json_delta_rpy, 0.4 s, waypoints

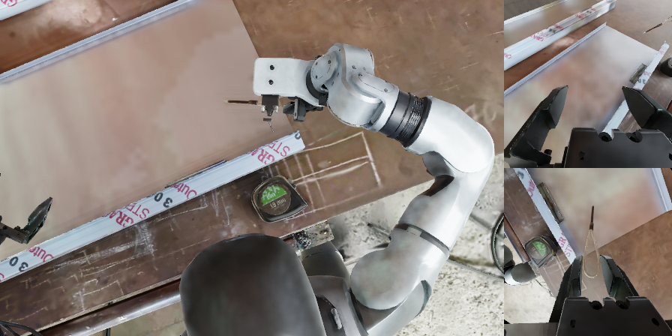R 299 -133 140, 14 34 -93, 91 -41 -1, 25. L 289 281 162, 58 -57 -58, -69 -72 1, 81. Camera 99 -7 956, 14 -5 -99, -32 -95 0

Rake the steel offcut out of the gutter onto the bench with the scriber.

{"right": {"position": {"x": 9.4, "y": 20.7, "z": 3.9}, "rotation": {"roll": -2.2, "pitch": -0.4, "yaw": 6.4}, "grip": 0.00}, "left": {"position": {"x": -0.3, "y": -0.5, "z": -0.1}, "rotation": {"roll": 0.0, "pitch": -0.4, "yaw": -0.1}, "grip": 1.00}}
